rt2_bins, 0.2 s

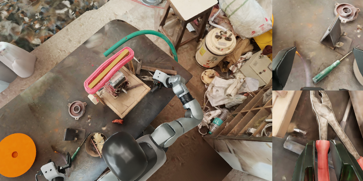R 227 -336 37, 53 26 -81, 43 -90 -2, 19. L 223 288 141, 76 -28 -59, -32 -95 3, 82. Camera 66 -58 1008, 20 -15 -97, -64 -77 -1

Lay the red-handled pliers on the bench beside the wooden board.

0 113 125 146 131 116 132 255 128 128 128 128 128 128 0
